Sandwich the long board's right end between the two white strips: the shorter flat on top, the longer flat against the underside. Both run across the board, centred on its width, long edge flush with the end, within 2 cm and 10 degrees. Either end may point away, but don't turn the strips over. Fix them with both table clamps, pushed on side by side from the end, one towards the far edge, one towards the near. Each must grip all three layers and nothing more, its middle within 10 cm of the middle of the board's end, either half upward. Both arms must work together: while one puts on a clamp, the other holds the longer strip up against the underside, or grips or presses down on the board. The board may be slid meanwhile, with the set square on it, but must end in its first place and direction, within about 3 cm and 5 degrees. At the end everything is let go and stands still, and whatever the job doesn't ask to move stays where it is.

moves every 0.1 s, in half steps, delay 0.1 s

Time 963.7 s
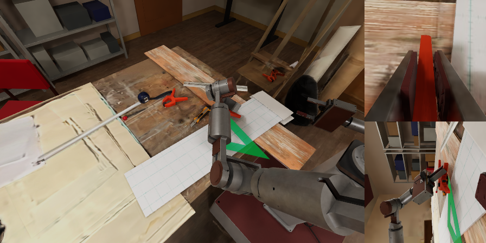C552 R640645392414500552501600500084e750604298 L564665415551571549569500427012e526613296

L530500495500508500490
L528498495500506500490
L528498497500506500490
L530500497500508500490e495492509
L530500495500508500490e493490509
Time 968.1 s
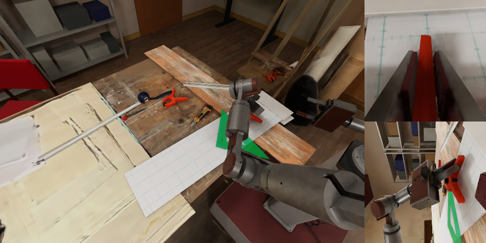C552 R640645392414500552501600500084e750604298 L595669410560571536551500414012e537614302

L502510500
L500506500
hold
L500502500500502500518
L500500500500502502519
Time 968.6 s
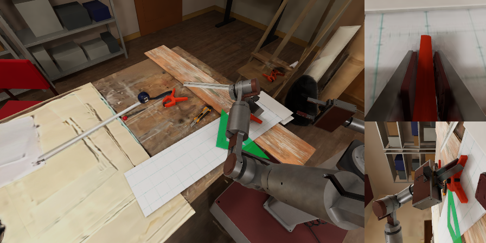C552 R640645392414500552501600500084e750604298 L595670410561571536551500414025e537614302

L500500500500500502510
hold
hold
hold
L500488500
L500476500
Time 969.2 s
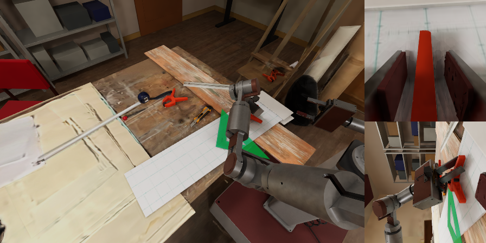C552 R640645392414500552501600500084e750604298 L596669410560571536551500414030e537614302

L500472500
L500472500
L500480500
L500480500
L500476500
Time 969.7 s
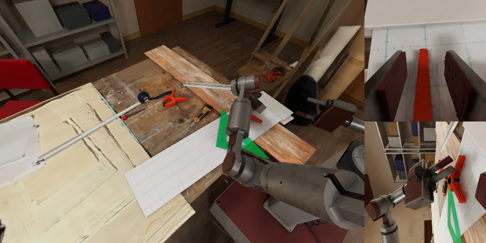C552 R640645392414500552501600500084e750604298 L596662410561571536551500414030e535613303

L500476500
L498476500500500500470
L498472500500500500470
L500482500500500500488
L500496500
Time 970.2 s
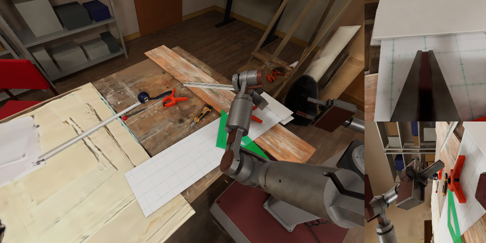C552 R640645392414500552501600500084e750604298 L596656411561571536551501414000e534612303

hold
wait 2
L483502496500498500500e497506490
L442506484500492498500e488522467
L385516465500486496500e481538436
L332528440498480496500e476548410
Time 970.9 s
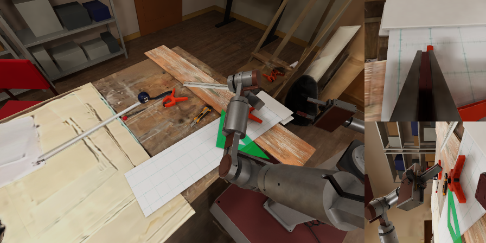C552 R640645392414500552501600500084e750604298 L584657407560570539555500417000e532616295

L297536414496474500500e474552392
L280540388494472505500e477548382
L284542367493472509500e483540381
L310534362493474511500e488530393
L354526379493480509500e492520414
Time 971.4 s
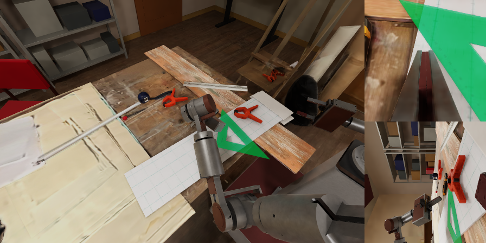C552 R640645392414500552501600500084e750604298 L530666378545574549574500432000e527626271

L413514421495488507500e494510448
L466506470498496502500e498504480
L493502495
hold
hold
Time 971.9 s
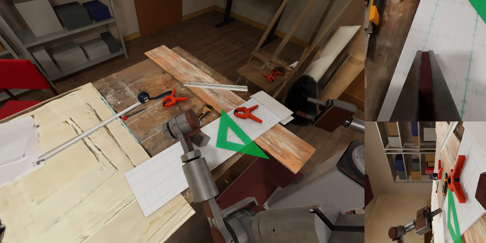C552 R640645392414500552501600500084e751606300 L518668368541576550577500436000e526628261

hold
R492490501510496499500e501510508
R466464502538482498500e506538540
R438438501572466494500e515574583
R423424495602454491500e520598627
R422432483624448490500e516606665
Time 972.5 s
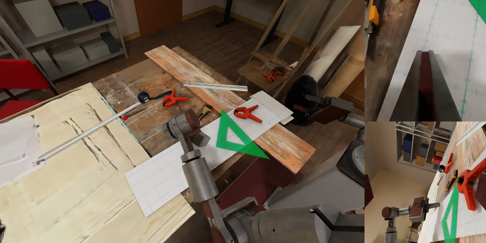C552 R626633391404483521499582557084e752619322 L518668368541577550577500436000e526628261

R435458479638446491500e510598694
R457494491642446488500e504578713
R478526517639450486500e498554716
R497548547629456486500e494526702
R512552569609464486500e493506674
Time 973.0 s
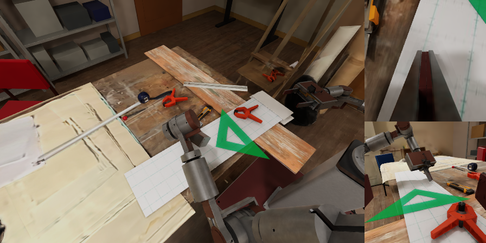C552 R619636394407508464463477590084e754634365 L518668368541577550577500436000e526628261

R516544575581474487500e495494631
R512526553547486491500e497492579
R505510524518496496500e499496530
R502502504
hold
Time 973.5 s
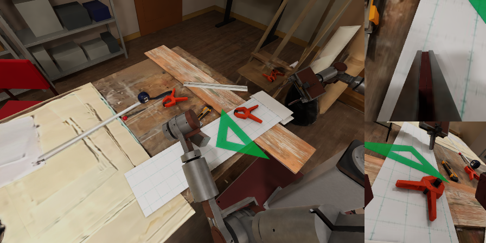C552 R621640403411525461454455576084e752634386 L518668368541577550577500436000e526628261

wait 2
R493502493506496501500e493502507
R477504472520484502500e476504521
R456508449541470504500e452508540
R442514430559458507500e432508556
R437522423574448510500e415504570
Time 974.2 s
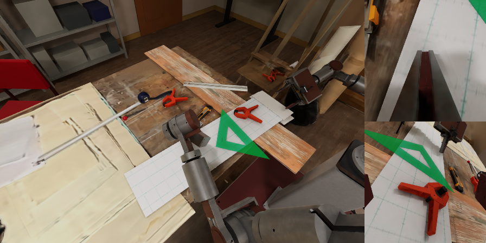C552 R613643393419535452442435550084e743634394 L518668368541577550577500436000e526628261

R438532428588440510500e403494583
R442538448600434511500e394484592
R449542477606432512500e390470595
R455540509606432512500e392458595
R458532539606436510500e398446592
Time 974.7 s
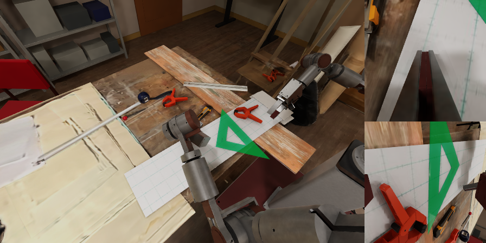C552 R599654382443572461451432445084e718629415 L518668368541577550577500436000e526628261

R459518565601442507500e405438585
R462504579591448504500e416436574
R466492578577458502500e434440560
R475488565557472502500e453452544
R484488540534484502500e475470525
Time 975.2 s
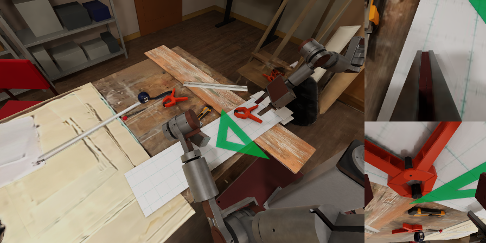C552 R590655399450586500489494401084e699617432 L518668368541577550577500436000e526628261

R494496515512494501500e489488509
hold
hold
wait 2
R498512498 L500502500
R496522496
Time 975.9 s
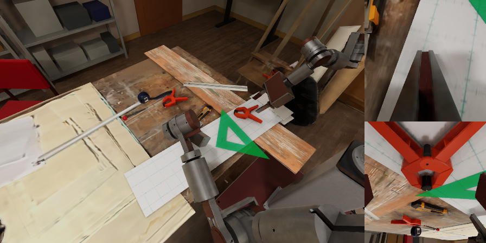C552 R590655401450586504491500400084e697614434 L518668368541577549577500436000e526628261

R496528496 L502502500
R494528497 L500504500
R494526497 L500504500
R492526499 L500504500
R488526501 L500506500
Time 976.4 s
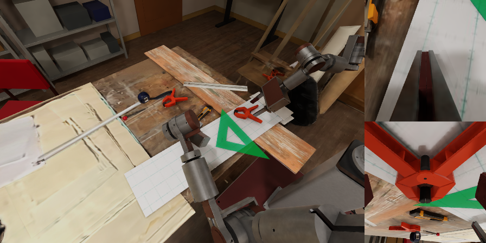C552 R588662401450586504491500400084e697616432 L518668368541577549577500436000e526628261

R488524499 L500506500
R488522499 L500506500
R488520501 L500508500
R492514499 L500506500
R506508497
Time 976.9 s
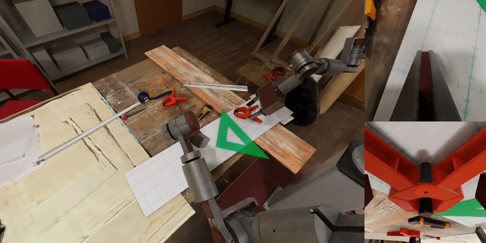C552 R585668401450586504491500400084e697617430 L518670368541577549577500436000e526628261

R514508498
R516508498
R508506501
R508502499
R512502499
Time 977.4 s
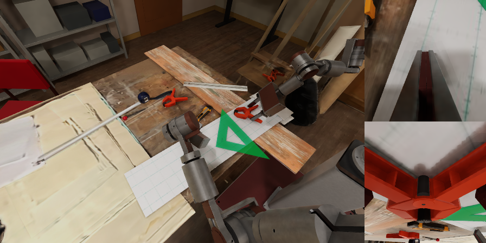C552 R587669400450586504492500400084e699618430 L518670368541577549577500436000e526629261

R514502498
R510502501
R506504499
R504508500
R502506500
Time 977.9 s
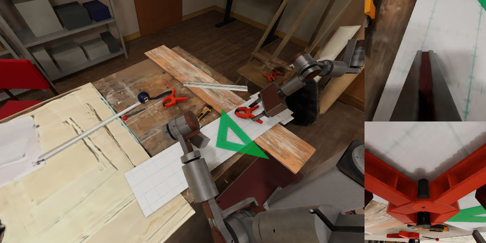C552 R589670400449586504492499400084e701619430 L518670368541577549577500436000e526629261

R506502499500500500483
R508500499500500500483
R506502499500500498490
R506502499500500500479
R506500499500500500479
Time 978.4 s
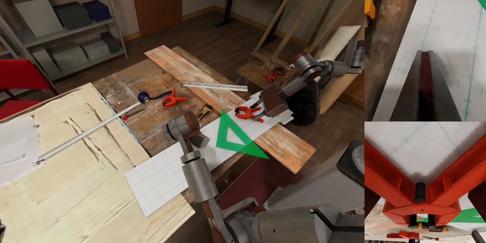C552 R590670399449586504492499400062e702619430 L518670368541577549577500436000e526629261

R506500501500500500489e501494508
R506502501500500500495
R504500502502500500460
R502498500500500500460
R502498500500500500460
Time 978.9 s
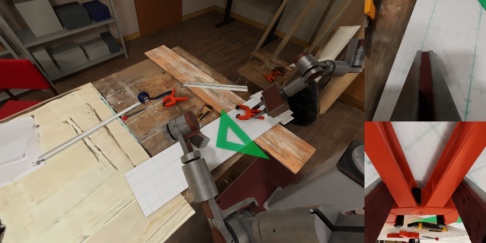C552 R591670399449586504492500400045e703618431 L518670368541577549577500436000e526629261

R500496500500500500460
R500496500500500498460
R502496500
R500494500
R500494500
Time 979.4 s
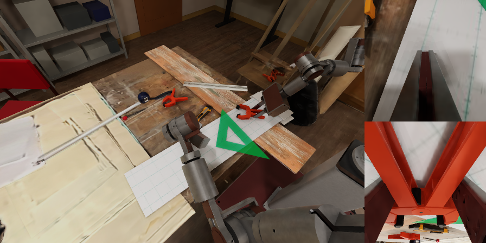C552 R592669400450587504491500400045e703618432 L518670368541577549577500436000e526629261

R500496500
hold
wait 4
R500488500
R500476500
R500482500
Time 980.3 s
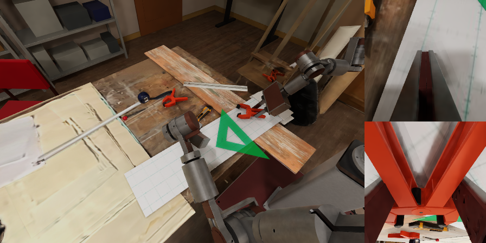C552 R592666400450587504492500400045e702617432 L518670368541577549577500436000e526629261

R500482500
R500476500
R498472502
R498472500
R500478500
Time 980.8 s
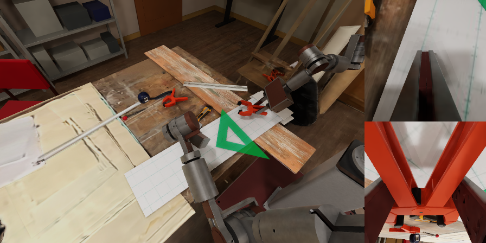C552 R592660400450587504492500400045e700615434 L518670368541577549577500436000e526629261

R500490500
hold
hold
hold
R500500498498502500490e504504498
R499498494488510501490e507510491
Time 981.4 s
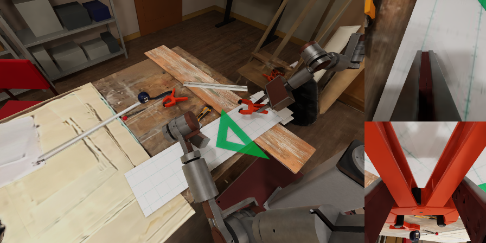C552 R592659400450586504491500400045e700616433 L518670368541577549577500436000e526629261

R501496488474520501490e512518483
R500492482464530502490e517526474
R502488480454540501490e522532465
R502484480441546498490e528536459
R502480486433552497490e533540452
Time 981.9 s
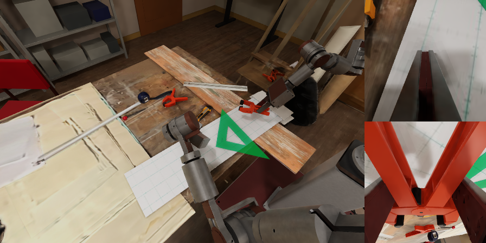C552 R592656395448585487462464415045e705622426 L518670368541577549577500436000e526629261

R508476495427560496490e538540447
R511472505421564495490e544540443
R516468518417566493490e547538438
R524470532413566492490e551536434
R532472549411568492490e555532432
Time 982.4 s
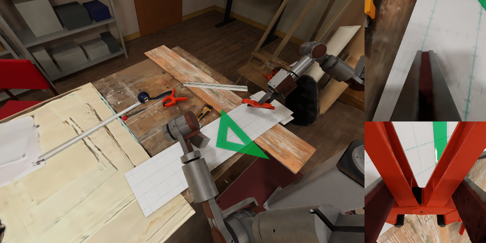C552 R595648399437568463429430493045e715631412 L518670368541577549577500436000e526629261

R541474564409568492490e557528431
R555478578409566492490e557522433
R566484589411564494490e557518435
R579490596415560495490e557512437
R590496599419556497490e554508444
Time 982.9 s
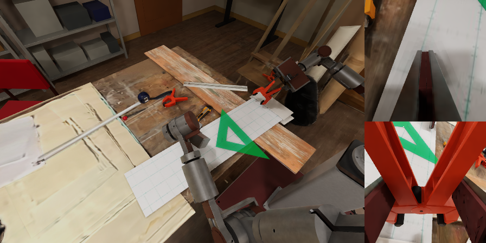C552 R612642423414537464454475585045e731637394 L518670368541577549577500436000e526629261

R595500596425552498490e553504448
R599502590434546499490e549500452
R597504580442542502490e543498457
R590506568452536503490e540498461
R579506556462528504490e531496470
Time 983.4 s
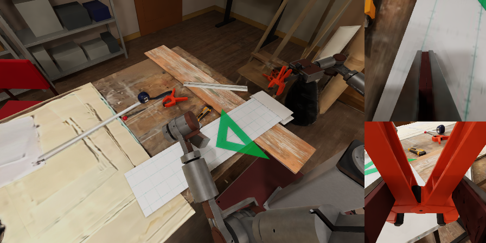C552 R635642442404521482488524596045e741637384 L518670368541577549577500436000e526629261

R559504540472520503490e522496479
R535504522484512502490e513498489
R515502508494504501490e506500495
R504502502
hold
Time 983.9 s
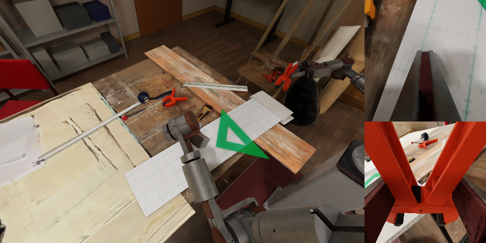C552 R643642448402518489496536593045e743637377 L518670368541577549577500436000e526629261

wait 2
R499506506486508504490e492504485
R496526519448528518490e468510449
R499560530403550533490e441516406
R509604527374560542490e422510380
R523638507370560545490e420500374
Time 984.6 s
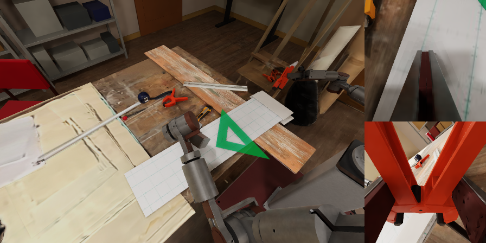C552 R644655454401498516507585552045e736638366 L518670368541577549577500436000e526629261

R530644485386552539490e429490389
R524604477426534526490e454490427
R508542485473514509490e482494468
R502506498494504501490
hold
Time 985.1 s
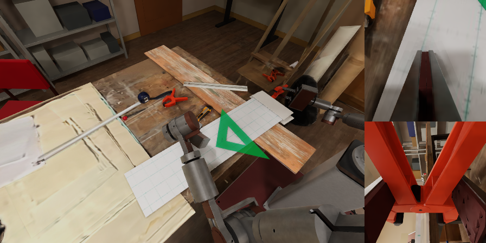C552 R648676451410497544495600497045e724637348 L518670368541577549577500436000e526629261

hold
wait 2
R491500493 L500502500
R483500488
R480500486 L500502500
R480500486
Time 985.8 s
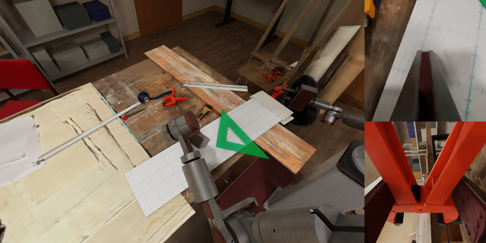C552 R645676450410497544495600496044e723637346 L518670368541577549577500436000e526629261

R483500488 L500502500
R489500491 L500502500
R491502493 L500504500
R489500491
R487500491
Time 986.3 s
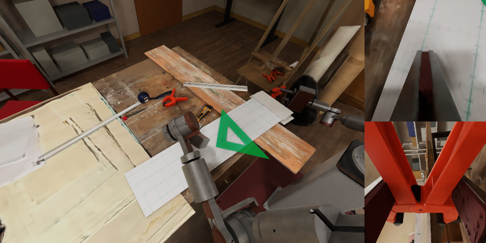C552 R643676447410497544495600496044e721637344 L518671368541577549577500436000e526629261

R489500493
R491500493e508500497 L500502500
R491500495e510500497
R493500495502500500490
R493500495
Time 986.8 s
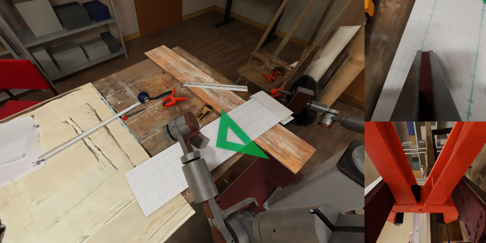C552 R640676445410497544495600497044e721636343 L518671368541577549577500436000e526629261

R493500495 L500502500
R494500497
R496500496
R496500496
R496500496
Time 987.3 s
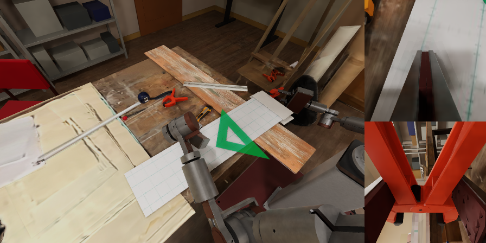C552 R639676445410497544495600497044e721636343 L518671368541577549577500436000e526629261

Re512500501
R496500498e512500501 L502502500
R498502498
R498500496
R496500496 L500502500
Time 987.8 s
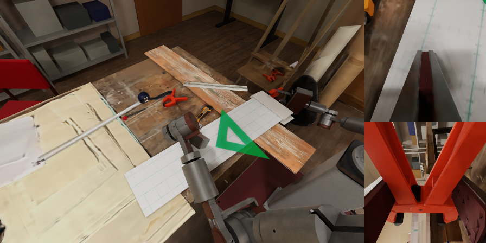C552 R637676444410497544495600497044e721636342 L518671368541577550577500436000e526629261

R496500496
R496500498
R496500498 L498502500
R496500496
hold
Re510500501
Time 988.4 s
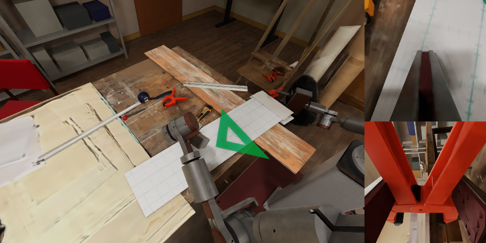C552 R636676443410497544495600497044e721636342 L518671368541576550577500436000e526629261

Re512500501
hold
hold
hold
R500498500500500498514
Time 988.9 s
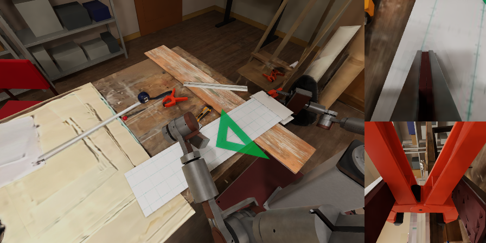C552 R636676443410497544495600497044e722636342 L518671368541576550577500436000e526629261

R500498498500500498505
R498496498500500500508
R496496498
R496496496500500500508
R496496496500500500506
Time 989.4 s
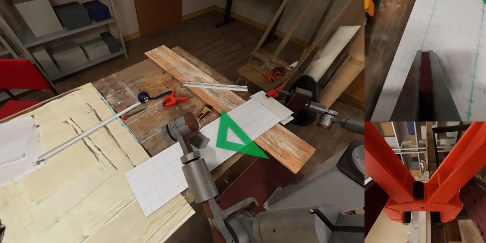C552 R636675443410497544496600497062e722636341 L518671368541576550577500436000e526629261

R496496496500500500512
R496498498500500500509
R496500498500500498514e512500501
R496498498500500498511e514500500
R493498495
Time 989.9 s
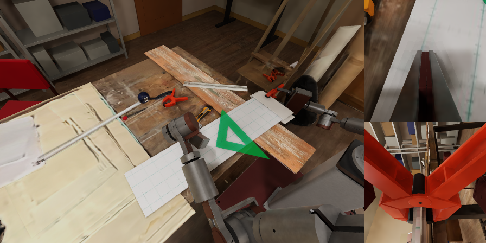C552 R634674442410497544495600497084e722636341 L518671368541576550577500436000e526629261

R489500491
R501500490
R513500489
R521500488
R525500487
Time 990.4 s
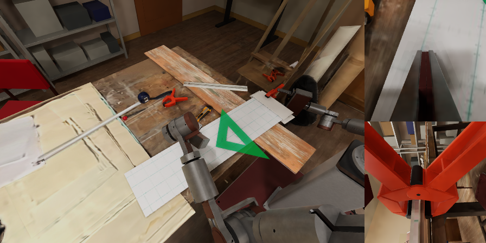C552 R636675440410498544496600497084e724635339 L518671368541576550577500436000e526629261

R525502487
R521502490 L500492500
R517500492 L500484500
R515500492e522498496 L500482500
R515500492e522498498 L500482500
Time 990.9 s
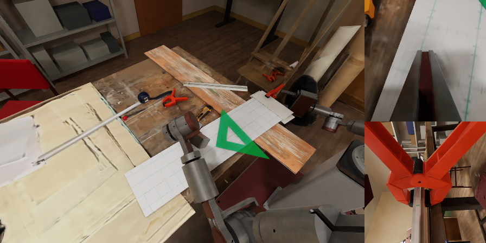C552 R642675437410497544496600497084e728634337 L518669368541577549577500436000e526629261

R511500493 L500488500
R506500497 L500488500500500500540
R502500498 L500488500500498500540
R502500498 L500488500500500500540
R502498498 L500490500498500500540
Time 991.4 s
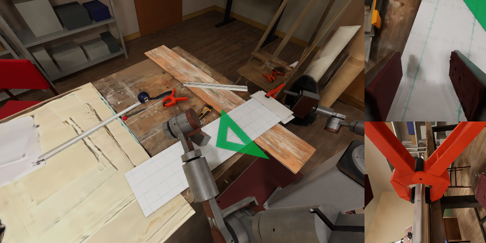C552 R643675436410498544496600497084e730634336 L519666368541576550577500436050e526628261

R504498498 L500490500500500500534
L500490500500500500513
L500492500
R500500500 L498492500
R502500500 L500492500
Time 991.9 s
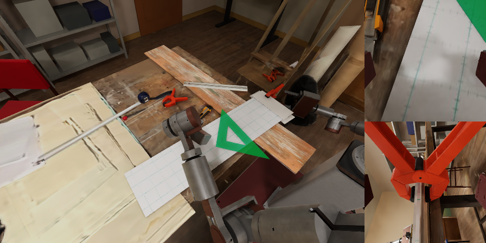C552 R643675436410498544496600497084e730634336 L519663368541577549577500436083e525628262

L500494500
L500494500
R502500498 L500496500
L500496500
L500496498
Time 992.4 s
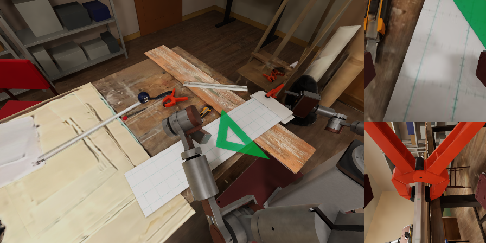C552 R644675436410498544496600497084e730634336 L519662368541577549577500436083e525628262

L500494500
R502500500 L500494500
L500496500
R502500498 L500496500
L500496500
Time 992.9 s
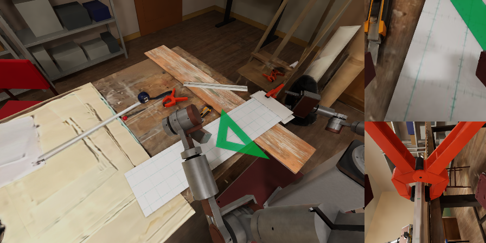C552 R644675436410498544496600497084e731634335 L519661368541577549577500436083e525627262

L498494500
Re511500505 L500496498
Re511500505
hold
hold
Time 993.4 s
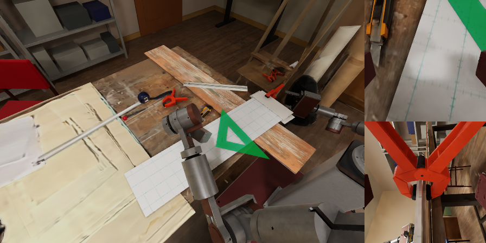C552 R644675436410498544496600497084e732633335 L519660368541577549577500436083e524627263

hold
hold
R491498495500500500464
R481496488502500498464
R478496484502500498481
R476496483502500498495
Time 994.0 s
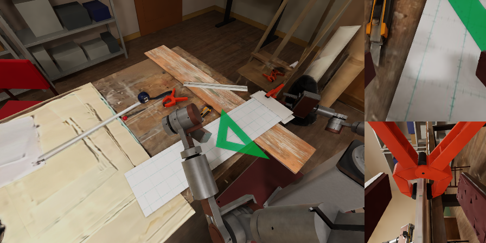C552 R641674434410498544497600498050e731633334 L519660368541577549577500436083e524627263

R476494485
R476494485502500498500
R476496485
R476496485502500498500
R476494485e503496492
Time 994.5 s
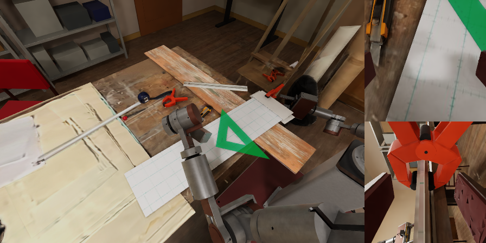C552 R635673430410499544499600499049e728632331 L519660368541577549577500436083e524627262

R476494485502500498500e507498493
R476498485500500498486
R478500484500500498486
R487500491500500500494
R496500496500500500463
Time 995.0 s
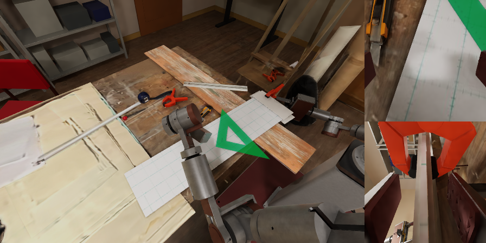C552 R630672426410500544500600500027e727631328 L519660368541577549577500436083e524627262

R500500500500500500464
R500500500500500500483
R500500500500500500488
R500500500500500500488
R500500500500500500488
R512500501
R524498501500502500490
